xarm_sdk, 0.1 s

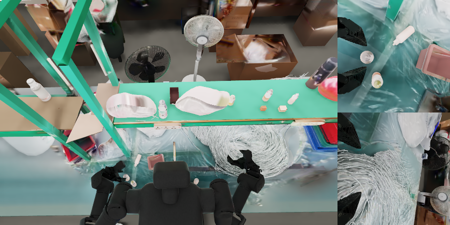R 379 -460 230, 76 27 -59, 35 -94 2, 95. L 247 366 119, 18 -29 -94, -87 -50 -1, 51. Camera -106 -13 1591, 53 2 -85, -1 -100 -2
right.set_servo_cartesian([378.7, -459.5, 230.3, 177.9, -53.6, 22.3])
right.set_gripper_position(850)
left.set_servo_cartesian([246.8, 365.8, 119.3, -179.4, -19.9, -60.2])
left.set_gripper_position(458)

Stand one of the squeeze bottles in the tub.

left.set_servo_cartesian([248.6, 361.2, 100.8, -179.7, -20.3, -60.1])
left.set_gripper_position(370)
